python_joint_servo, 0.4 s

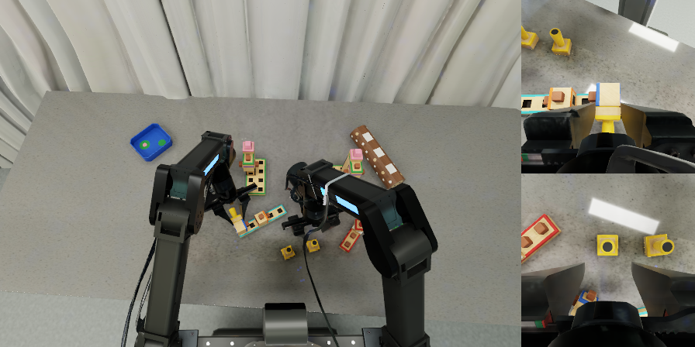R joints 26 125 78 -58 -3 12, 282 -100 72, -26 -6 -96, -25 97 1, 54. L joints -12 149 108 -82 22 -32, 325 112 68, -57 -25 -79, -44 90 3, 31. Camera 55 30 936, 43 1 -90, -1 -100 -2
right.servo_j([0.455, 2.189, 1.364, -1.009, -0.046, 0.207])
right.gripper.move(0.054)
left.servo_j([-0.216, 2.595, 1.893, -1.434, 0.387, -0.560])
left.gripper.move(0.031)

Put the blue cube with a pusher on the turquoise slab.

right.gripper.move(0.053)
left.servo_j([-0.215, 2.600, 1.896, -1.423, 0.402, -0.560])
left.gripper.move(0.000)
